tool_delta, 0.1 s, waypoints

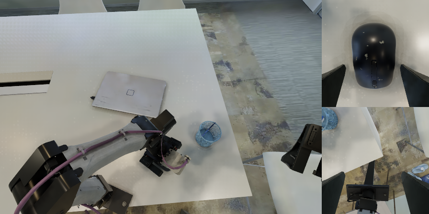R 343 397 53, 16 88 45, 93 1 -36, 87. L -1 667 119, 37 88 -29, -60 -1 -80, 87. Camera 702, 0 89 46, 100 0 0

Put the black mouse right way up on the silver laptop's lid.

L499501513500499499500
